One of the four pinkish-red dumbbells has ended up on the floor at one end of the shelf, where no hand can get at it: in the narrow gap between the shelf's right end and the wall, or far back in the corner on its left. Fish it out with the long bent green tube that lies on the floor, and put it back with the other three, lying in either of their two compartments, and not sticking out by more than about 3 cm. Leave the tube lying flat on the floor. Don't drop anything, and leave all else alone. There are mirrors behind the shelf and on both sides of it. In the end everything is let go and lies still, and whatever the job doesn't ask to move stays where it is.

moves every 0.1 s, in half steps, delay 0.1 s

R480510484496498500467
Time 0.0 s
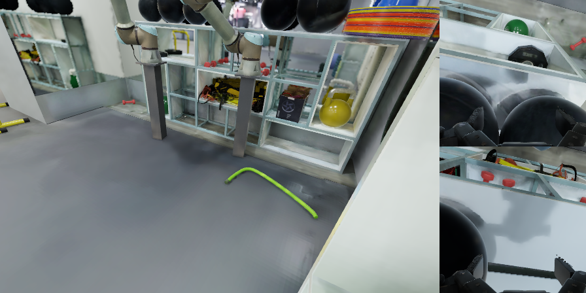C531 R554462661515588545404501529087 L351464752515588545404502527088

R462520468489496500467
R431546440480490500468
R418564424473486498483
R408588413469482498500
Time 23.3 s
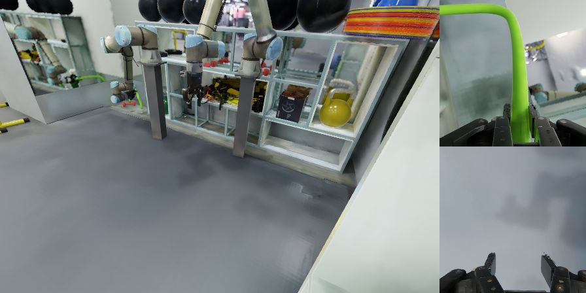C531 R475593499500600500566500575060 L285665785530503595526404495024

L544494444
L539494449496498502490
L535496455
L519496474
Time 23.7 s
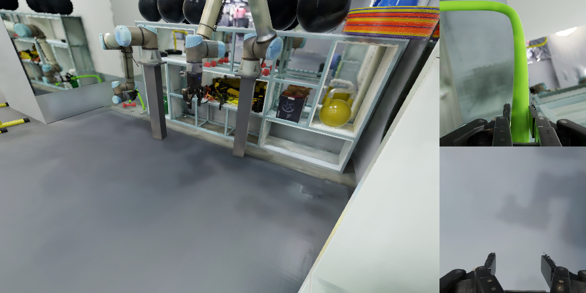C531 R475593499500600500566500575060 L293664775529506596527404497024

L507496491
hold
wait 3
L492506506497498497490
L485514511497498493490
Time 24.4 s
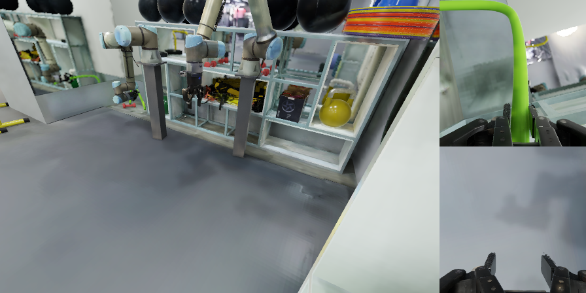C531 R475593499500600500566500575060 L295664773528506596527404498024

L493512499496496491490
L510508478498498490490
L528498458497498493490
L531492456497498493490
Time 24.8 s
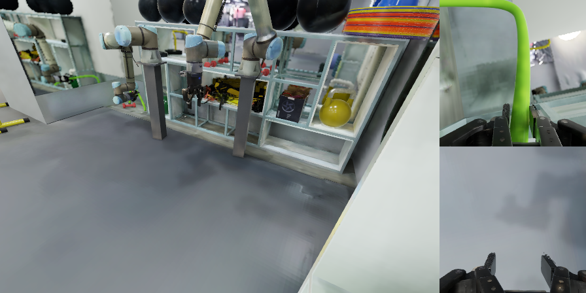C531 R475593499500600500566500575060 L294665772527506596522403500026

L540488450497498493490
L538486451497498493490
L540484450498498494490
L540484450496498495490
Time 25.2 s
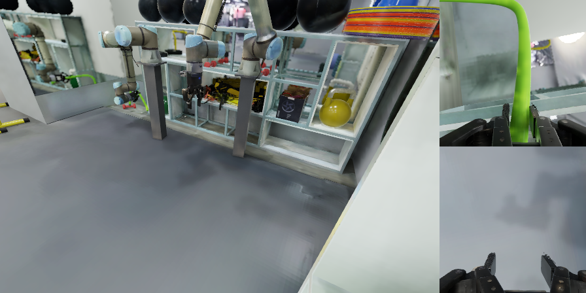C531 R475593499500600500566500575060 L301663763526507596518402502025

L540484450496498495477
L536484452498498494477
L538488451498498496477
L540490452498498496490
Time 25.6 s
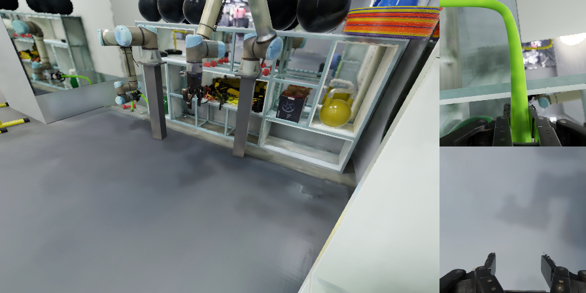C531 R475593499500600500566500575060 L309660753525508596514401505023

L540490452498498496490
L540490452498498496490
L540490452498496496490
L542492451
